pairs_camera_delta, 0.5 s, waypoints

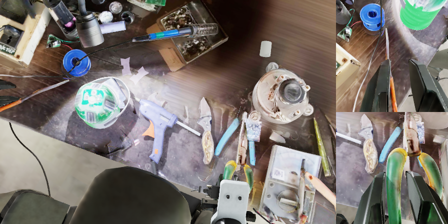R 116 131 940, 10 -67 74, 99 12 -2, 21. L -296 -36 927, 68 -3 73, 25 95 -20, 19. Camera 1017, 0 -15 -99

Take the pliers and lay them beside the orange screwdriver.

R: position x=-14 y=-10 z=-7 rotation rx=+0.3 ry=-1.4 rz=-8.7 grip=-21 | L: position x=+31 y=-4 z=-17 rotation rx=+0.5 ry=+3.0 rz=+6.7 grip=-1
